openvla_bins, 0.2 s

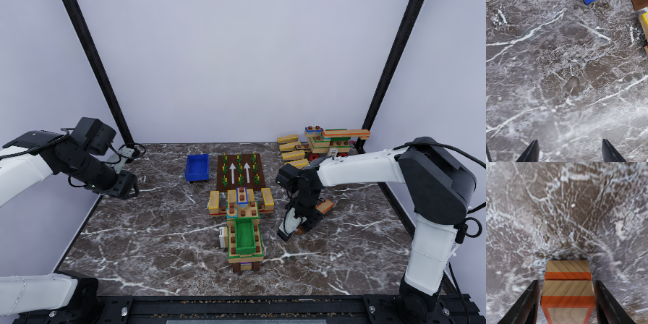R 189 212 728, 3 75 66, -64 -49 59, 43. L -323 82 621, 12 44 89, 96 16 -21, 51. Camera 660, -1 -76 -65

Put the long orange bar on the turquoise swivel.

127 113 113 128 131 130 176 128 128 128 128 128 128 140
